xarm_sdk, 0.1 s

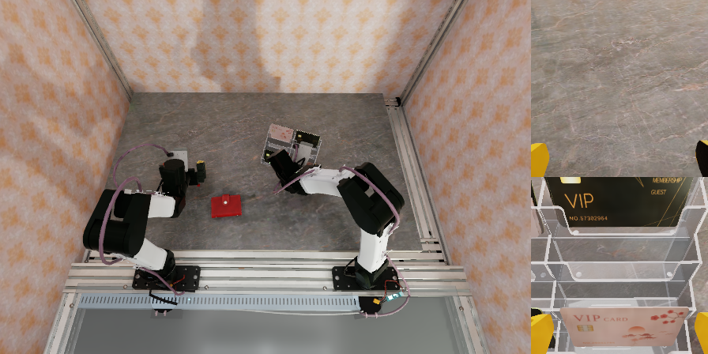R 387 -121 56, 76 -27 -59, -33 -95 1, 93. L 372 289 64, 88 9 -47, 8 -100 -3, 93. Camera -165 1 938, 49 0 -87, 1 -100 0
right.set_servo_cartesian([386.5, -120.7, 56.1, 178.9, -53.6, -18.1])
right.set_gripper_position(847)
left.set_servo_cartesian([371.8, 289.2, 64.5, -176.4, -61.7, 1.6])
left.set_gripper_position(850)

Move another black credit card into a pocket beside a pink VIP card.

right.set_servo_cartesian([374.4, -118.3, 90.0, 179.0, -54.3, -15.7])
right.set_gripper_position(850)
left.set_servo_cartesian([371.8, 289.2, 64.6, -176.4, -61.8, 1.6])
